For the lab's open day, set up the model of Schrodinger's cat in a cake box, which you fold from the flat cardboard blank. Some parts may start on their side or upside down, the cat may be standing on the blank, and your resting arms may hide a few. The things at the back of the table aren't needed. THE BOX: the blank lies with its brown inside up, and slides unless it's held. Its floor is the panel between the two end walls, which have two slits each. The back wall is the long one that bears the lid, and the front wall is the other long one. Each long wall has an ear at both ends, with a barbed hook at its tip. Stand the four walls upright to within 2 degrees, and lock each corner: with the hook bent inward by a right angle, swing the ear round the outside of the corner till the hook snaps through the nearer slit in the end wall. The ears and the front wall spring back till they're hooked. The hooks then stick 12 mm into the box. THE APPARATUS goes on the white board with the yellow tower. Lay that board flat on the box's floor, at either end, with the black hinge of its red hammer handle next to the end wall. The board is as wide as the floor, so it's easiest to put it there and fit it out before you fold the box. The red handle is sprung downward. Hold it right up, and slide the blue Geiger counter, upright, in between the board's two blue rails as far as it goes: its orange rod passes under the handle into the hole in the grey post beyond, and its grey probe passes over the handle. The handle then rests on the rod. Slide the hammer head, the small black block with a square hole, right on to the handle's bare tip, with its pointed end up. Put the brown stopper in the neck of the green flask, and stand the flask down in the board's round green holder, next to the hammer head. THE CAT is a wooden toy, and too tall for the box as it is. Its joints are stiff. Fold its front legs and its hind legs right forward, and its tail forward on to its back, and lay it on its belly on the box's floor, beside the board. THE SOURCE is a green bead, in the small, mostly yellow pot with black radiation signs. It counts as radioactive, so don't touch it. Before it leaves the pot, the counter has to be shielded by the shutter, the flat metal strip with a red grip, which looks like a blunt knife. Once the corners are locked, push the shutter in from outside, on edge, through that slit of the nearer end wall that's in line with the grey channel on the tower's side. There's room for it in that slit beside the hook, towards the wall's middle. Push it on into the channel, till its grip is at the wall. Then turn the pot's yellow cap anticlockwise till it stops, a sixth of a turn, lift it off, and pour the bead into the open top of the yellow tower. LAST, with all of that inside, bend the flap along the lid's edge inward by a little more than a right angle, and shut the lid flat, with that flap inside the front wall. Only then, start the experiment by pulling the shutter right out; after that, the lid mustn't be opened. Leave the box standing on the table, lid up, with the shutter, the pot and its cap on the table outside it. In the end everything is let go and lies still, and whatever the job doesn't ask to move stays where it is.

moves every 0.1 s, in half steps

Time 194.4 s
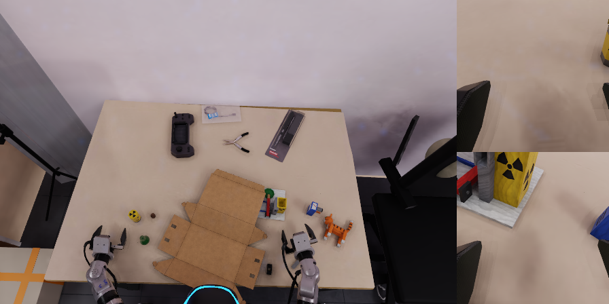C561 R565762312488538592595478521082e557744227 L397766313503530595599514493082e425740236

R484480505489502502500 L512480481492510503500
R468462508480504506500 L526458462484520505500
R449458513472504508460 L549444458483526506460
R438474510470504509460 L564442467486526504460
R439488508469504507460 L566452470488524503460
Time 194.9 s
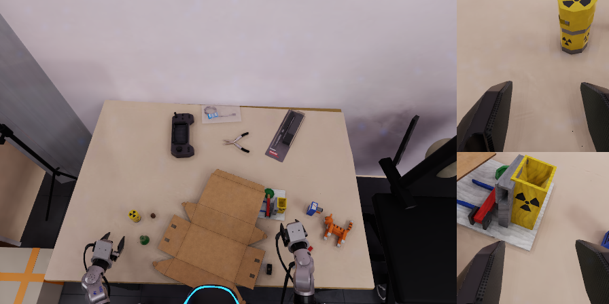C561 R557754316490550586596483521044e558742235 L405760304515543589596517476044e422737225

R440500507469504507460 L569460471488522503460
R439508508469504507463 L572468472489518502462
R434512508469504507479 L576474471488518503478
R452512502477502505500 L554478481492512503500
R458518500479502504500 L555484482492512503500
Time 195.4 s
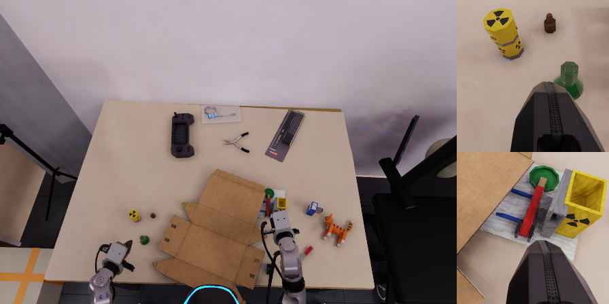C561 R545753318490563577598491520000e553741250 L420756298526552581590516461000e420733218

R460522504479502504500 L560488479492512503500
R450520510477500505500 L574490475489514505500
R467518504482502502500 L554492481492510503500
R466524502482498504500 L557496481490510504500
R464528503482498504500 L564500479488512503500
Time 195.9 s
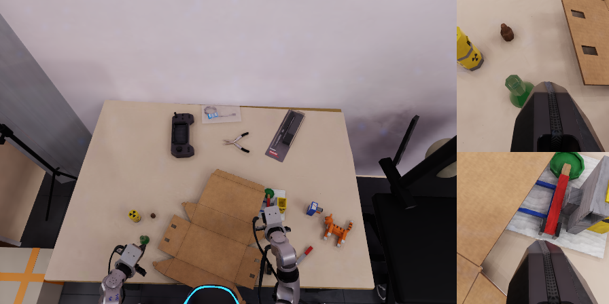C561 R539757320491572568598496518000e549739256 L433754294532558575586516451000e420731216

R462532507480500506500 L578502475486514504500
R469528503484498505500 L557502478489510502500
R479516501490498504500 L558504480489510502500
R489502502 L566506480488512503500
R490496504 L580508476483516503500
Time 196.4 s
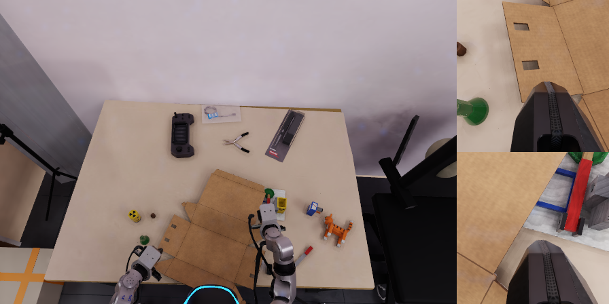C561 R536762320490578562599499517000e547738258 L447754291537563568581515443000e419731219

R489496502 L557512478485512502500
R489496502 L556518477483512503500e496502543
R491496501e512492500 L563520480482514504500e501506558
R494498501e515492498 L581520478482518504500
R494498501 L559524477480514503500
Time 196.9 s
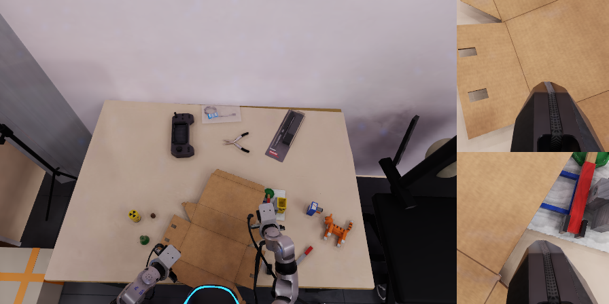C561 R534761320489578562598500518000e548737258 L464755289543569558572512432000e420734234

R496500500 L554536478477516505500
L548538486478516507500e515502559
R506498501 L553538490478518507500e515498559
Re520490494 L540534489480514506500
Re522488493 L536530497484512501500
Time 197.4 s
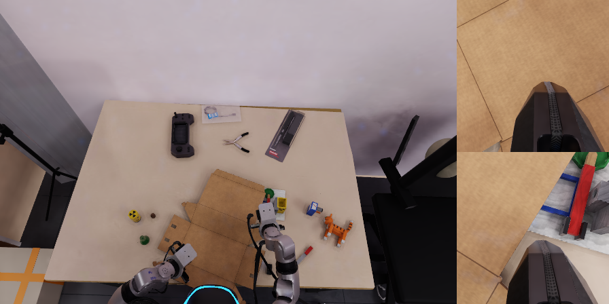C561 R535761321490577563598499518000e549737258 L474760287546577544563506423000e424735246

L522530501485512502500
R493504497 L513526509490510504500e490474522
L508520514492506503500e488470519
R506500499 L511518510493504500500
Re520486494 L515516509494504499500
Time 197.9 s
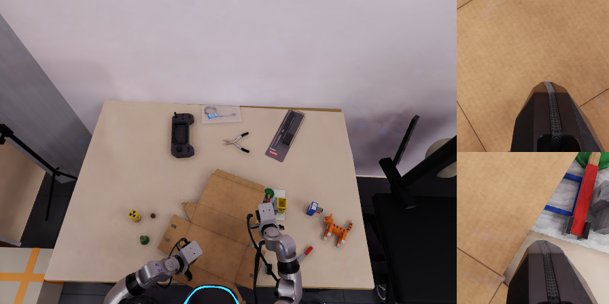C561 R534761321489577562598500518000e551736258 L477765288547581534558502418000e423732250

Re523484495 L511514510496506500500
L510512513496506500500e500486519
R493504500 L506508510e498484515
L503504508
R506500501 L504500502
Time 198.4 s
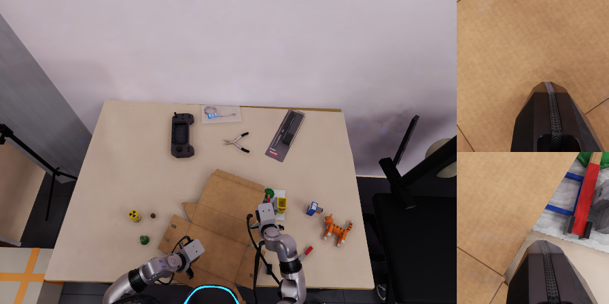C561 R534761321488578562598500518000e553734258 L478768289547583531555500416000e423730253

R504500500 L503496505
L503496505
L503496505
L502496503
L502496503
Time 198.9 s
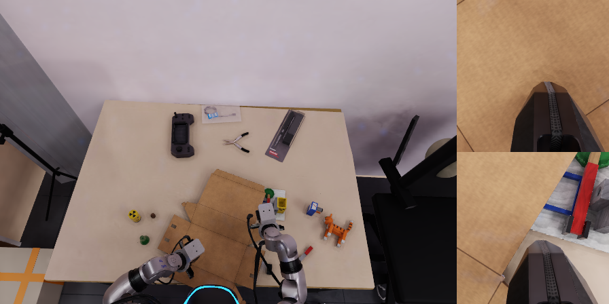C561 R534761320489578562598500518000e553734257 L478768289547583531555500416000e423730253

hold
hold
hold
hold
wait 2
R498510501 L502510499
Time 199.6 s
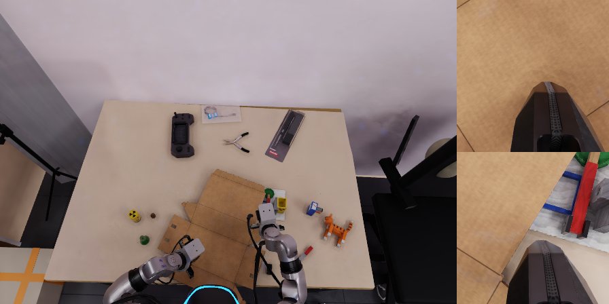C561 R534761320489578562598500518000e553734257 L478767289548582531555500416000e423730253

R497522502 L502520499
R494526506 L502528496
R494522509 L502532496
R486512518503500498500 L502522496
R478506528504498500500 L501512497
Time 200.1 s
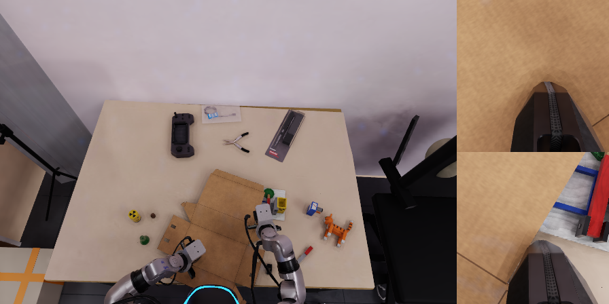C561 R531765322488577562598501519000e552735258 L479771289548582532555500417000e424731252

R470500542506494499500 L498506497
R467500549507492500500 L498506497
R465502550509492499500 L498506497
R464502548509494499500 L498506497
R459500547509492499500 L497506495
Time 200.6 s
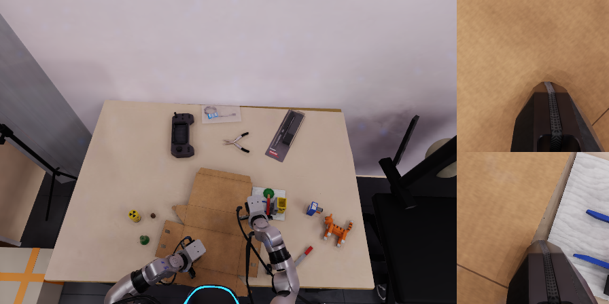C561 R524765332484574566597500524000e547732264 L479771290548582532555500417000e424731252

R458500545509492499500 L497506495
R460500542507492500500 L499504494
R463500535507492500500 L499504494
R466500528507492500500 L499504494
R476498518504494500500 L499504494
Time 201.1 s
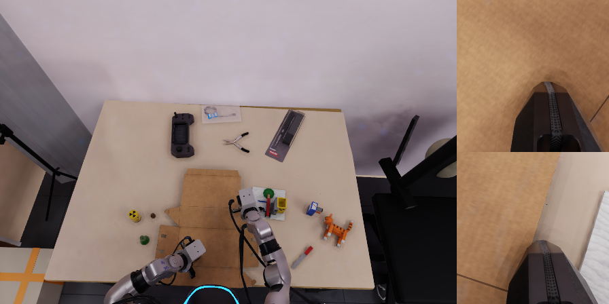C561 R517766339480571568596500527000e541729268 L479771290548582533555501417000e424731252

R476496515504494500500 L499504494
R478494514504494500500 L499504494
R473494514504494500500 L500504496
R475494513504494500500 L500504496
R475494513504494500500 L498504497
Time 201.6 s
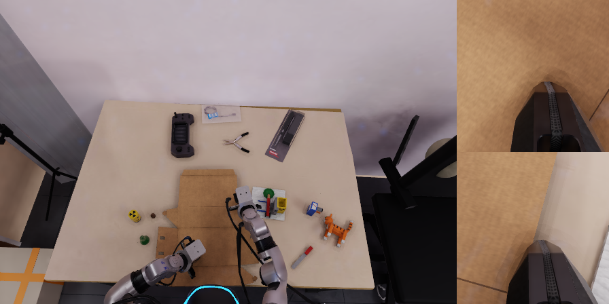C561 R514766341479569569596500529000e538728270 L479771290548582533555501417000e424731252

R475494513503494501500 L498504497
R476494510503494501500 L498504497
R481494507 L498504497
R486494504 L498504497
R488492503 L498504497
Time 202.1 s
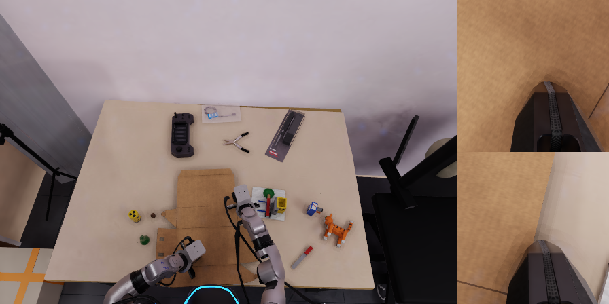C561 R512766343478569569595500530000e536727271 L479771289548582532555500417000e424731252

R488492503 L499504498
R488492503 L499504498
R488492503
R489494502 L499502498
R491496501
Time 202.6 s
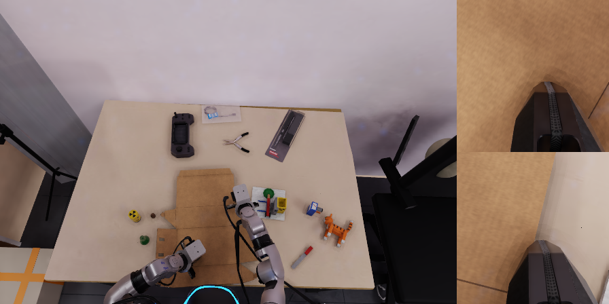C561 R512766343478568569595499531000e536727271 L479771289548582532555500417000e424731252

R493498500 L499502498
R493498500
R496498500
hold
hold
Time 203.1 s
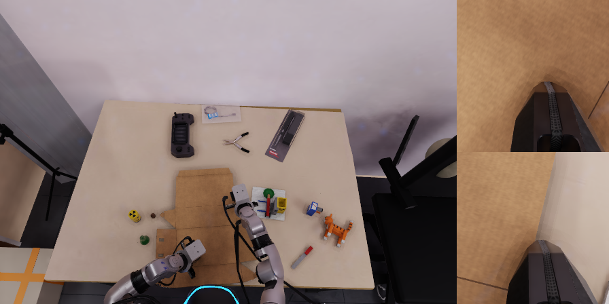C561 R511765343477568570595499531000e536726271 L479771289548582532555501417000e423731252

hold
R512478500 L499480498
R526456500500502500500 L498456501
R550438497498514501500 L492434510498506489500
R564436493497526502500 L489420524502510477500
R573448485494530501540 L482426528502512473540
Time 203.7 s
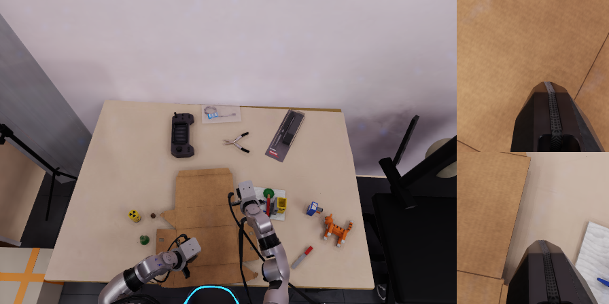C561 R518755343482569570597500525005e540724271 L476764288552582524551493415005e421726252

R580460481494528501540 L488432533505510471540
R588468478494526501540 L488438533504510472539
R589478473491526501536 L485440533505510474520
R587482469491524501523 L481438533505510474507
R588488467491524501510 L481438533505510474500
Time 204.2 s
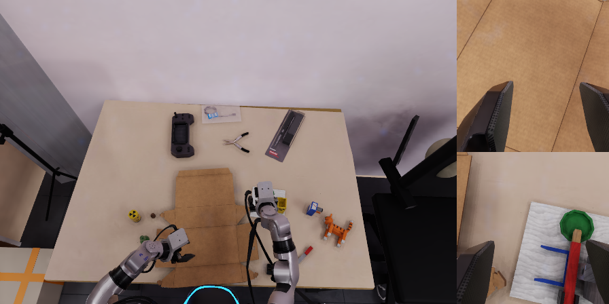C561 R532749338492571569599501510064e547723269 L473755291567572517543481412048e417719249

R585494466492522498500 L478438533505512474500
R574500468492520498500 L480440532506512475500
R565502471493518497500 L481444531508510479500
R552502477494516499500 L485454526507506484500
R542508481496514498500 L483458522508504486500
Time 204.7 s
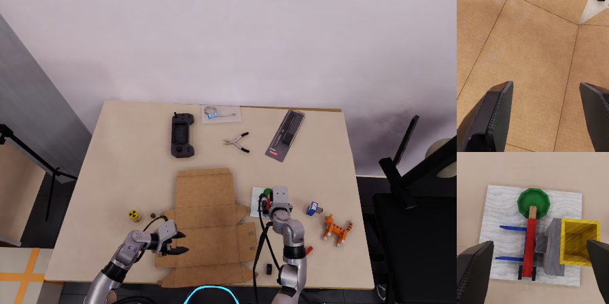C561 R546749332501575566600501497065e552724266 L469745295580560509531471409048e417716250

R536512482496512498500 L485460521507504489500
R534514483496512498500e519500486 L487462520507504489500
R530512488496510498500e520496487 L490466518508504490500
R527512490496510498500 L491470515506504491500
R523518488494508499500 L493470516506504491500
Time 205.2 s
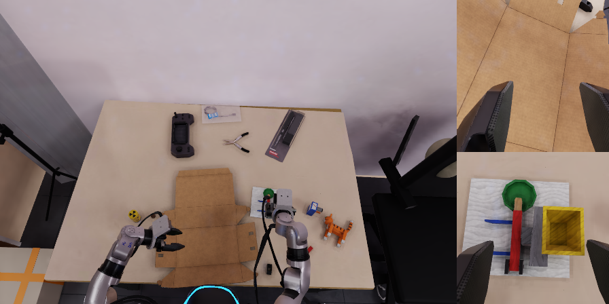C561 R549751330505576565600500493065e554724264 L466741297584554505526468409048e417715251

R529516486494510499500 L493470516506504491500
R528514488496510498500 L493474516507504493500
R522508491496508498500 L494478513508502495500
R519504493499506498500 L497482511510500496500
R516502495 L499484510508500497500
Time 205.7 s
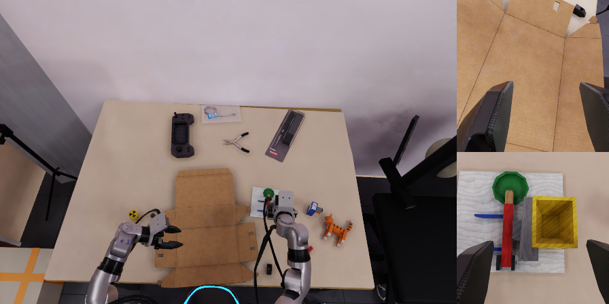C561 R551753329506577563600500490065e554725263 L465739297586551503523467409048e417715252

R516500495 L499484510509500499500
R518500496499506498500 L499484510509500499500
R517502494499506498500 L501484509509500499500
R511502495 L501486509509500499500
R508502497 L500490507506498499500
